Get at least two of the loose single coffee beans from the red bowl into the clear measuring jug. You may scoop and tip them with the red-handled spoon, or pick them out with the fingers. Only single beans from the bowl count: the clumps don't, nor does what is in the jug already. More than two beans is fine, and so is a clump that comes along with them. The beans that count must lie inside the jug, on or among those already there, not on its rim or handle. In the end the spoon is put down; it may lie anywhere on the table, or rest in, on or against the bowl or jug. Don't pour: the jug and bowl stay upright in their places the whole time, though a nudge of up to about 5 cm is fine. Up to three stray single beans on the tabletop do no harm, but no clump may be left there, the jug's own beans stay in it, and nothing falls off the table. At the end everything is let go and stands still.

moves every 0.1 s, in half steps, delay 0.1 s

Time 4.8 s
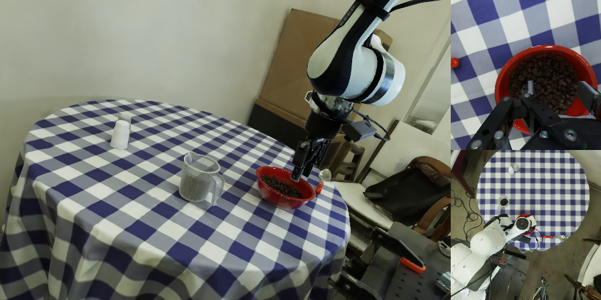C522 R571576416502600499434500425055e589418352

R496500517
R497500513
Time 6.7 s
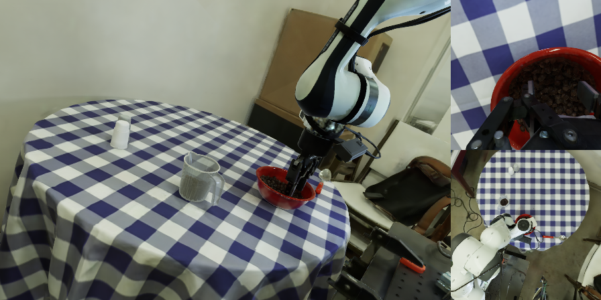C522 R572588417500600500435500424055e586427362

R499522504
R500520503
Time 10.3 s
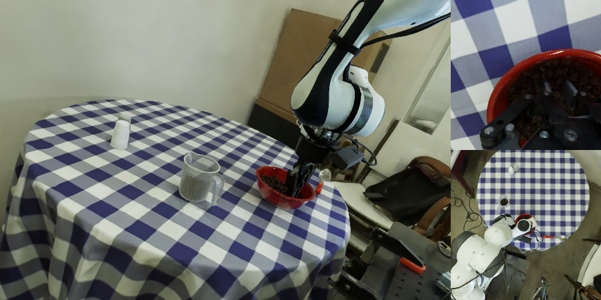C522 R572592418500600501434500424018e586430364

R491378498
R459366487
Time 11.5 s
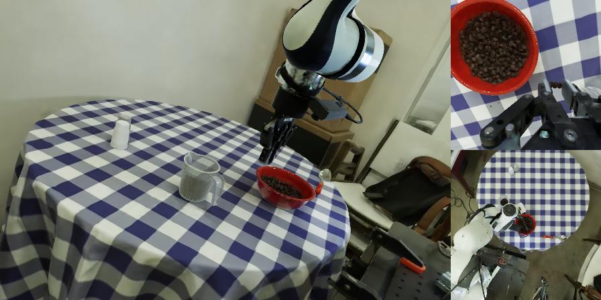C522 R543567408497600500436498423018e584416343

R398510490499502492490
R397512492501502493490
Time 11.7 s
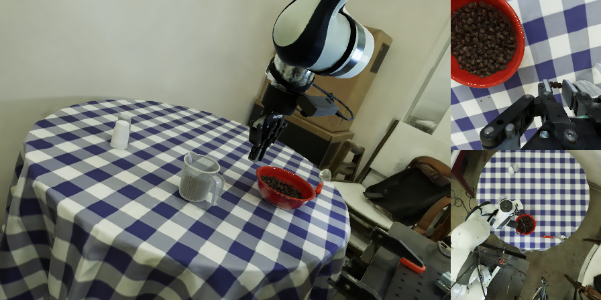C522 R536567406497600500436498424018e581417342

R399512493501504493490
R426512501501504493490
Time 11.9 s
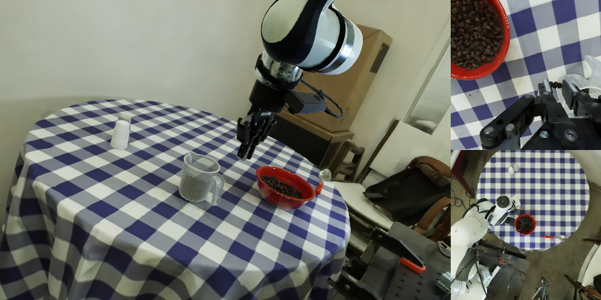C522 R529567404497600500436498423018e579418341

R433512502501504493490
R442510504502504491490
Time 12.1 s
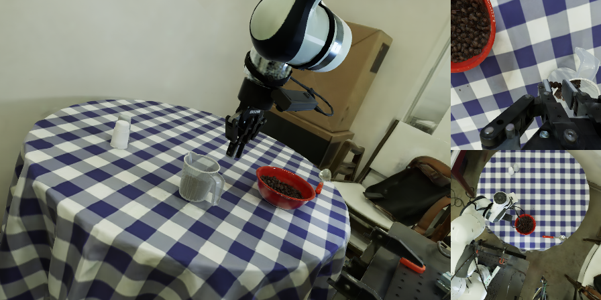C522 R524567403497600499436497423018e577419341

R443508502502504491490
R445508501502502491490
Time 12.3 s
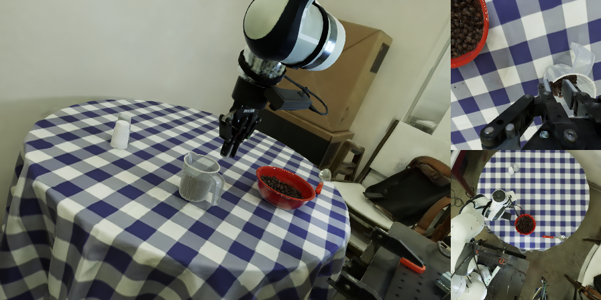C522 R521568402497600499435497424018e575420341

R449508502501502493490
R458508504501502493490
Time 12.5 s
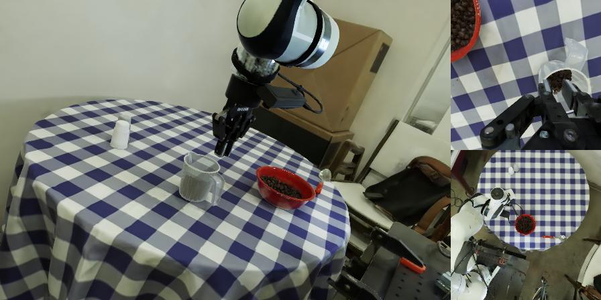C522 R518568401497600499436498423018e574420340

R464508506501504493490
R466508506502504491490
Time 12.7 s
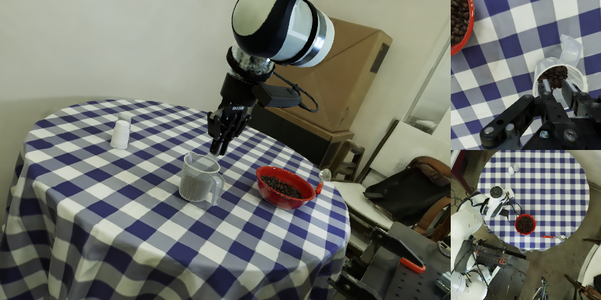C522 R515568401497600499436497423018e573421340

R469508506502504491490
R468508504502502491490
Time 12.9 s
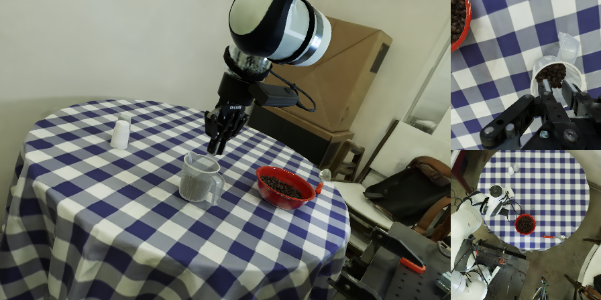C522 R514568401497600499436497424018e572421340

R469508506502502491490
R475508508502502491490
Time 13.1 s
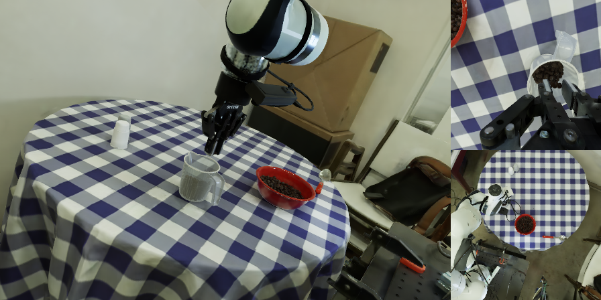C522 R512568400497600499436497423018e572422340

R481508507504504493490
R485506508502504494490
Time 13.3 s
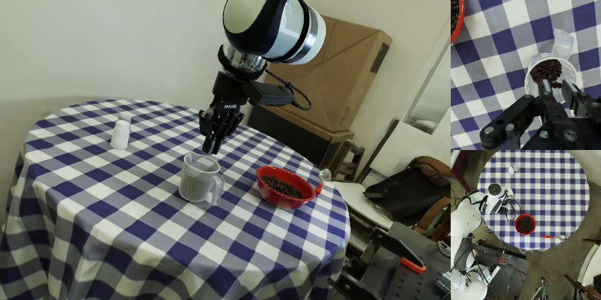C522 R511568400497600499436497423018e571422340

R487506510502504494490
R487506510502502494490
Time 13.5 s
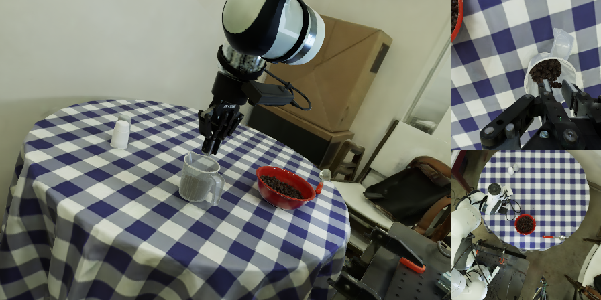C522 R511568400497600499436497424018e571422340

R487506510502502494490
R488506508502502494490
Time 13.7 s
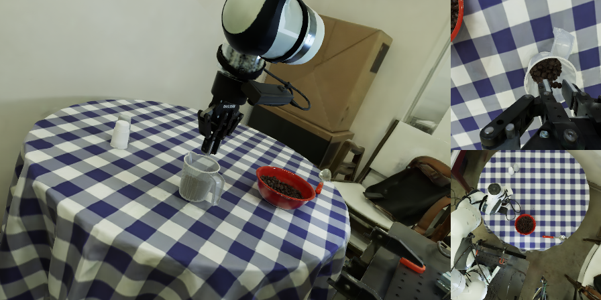C522 R511568400498600499436498423018e571423340

R492506506502504494490
R496504505
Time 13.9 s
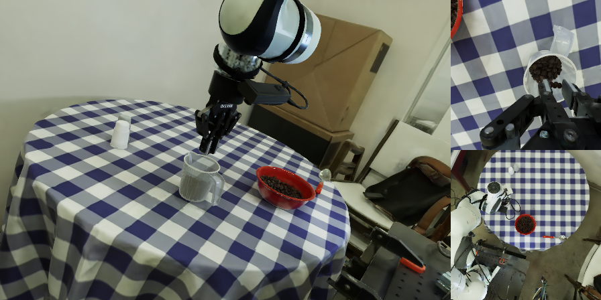C522 R510568401499600500435499424018e570423340

hold
hold
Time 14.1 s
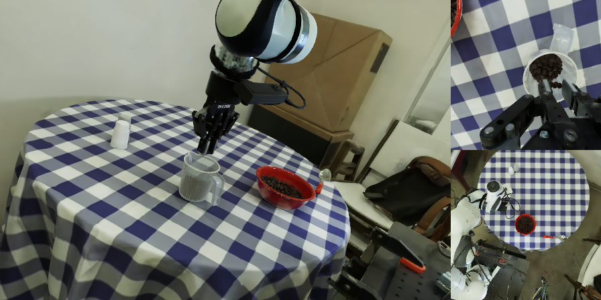C522 R509569401500600500435500424018e569424340

R504496501
R503496500
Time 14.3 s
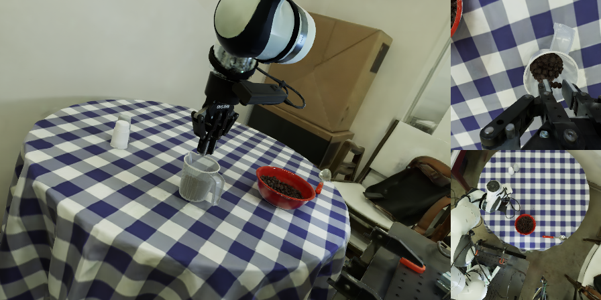C522 R509569401501600500434501425018e568424340

R504496498
R503496497
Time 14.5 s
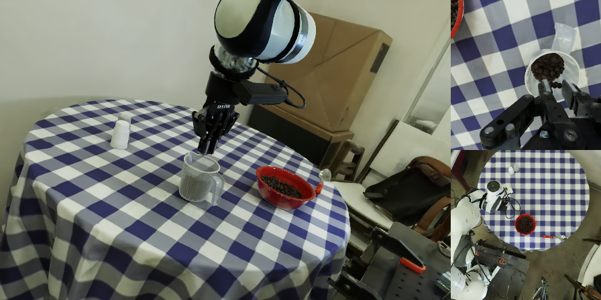C522 R510569402501600500434501425018e569424340

R501496496
R501496496
R501496496
R501496496
R503496497
R503496497
R503496497
R503498497
R503498497
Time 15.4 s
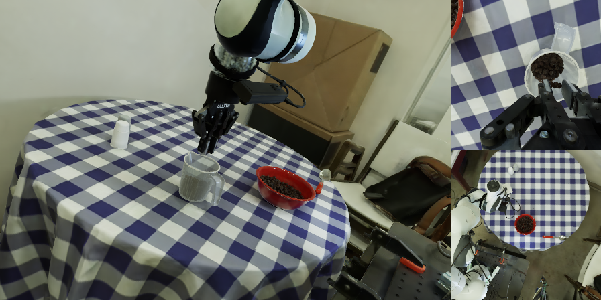C522 R509569402501600500434501425018e569424340

R503500497
R503500497
hold
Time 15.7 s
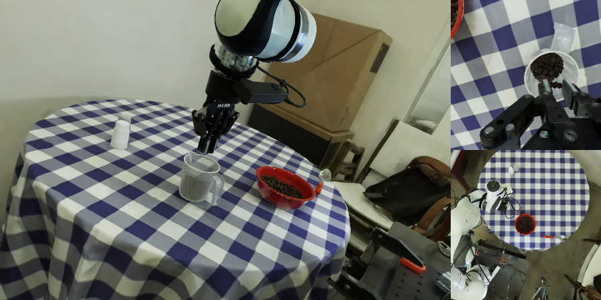C522 R509569401501600500434501425018e569424340

hold
hold
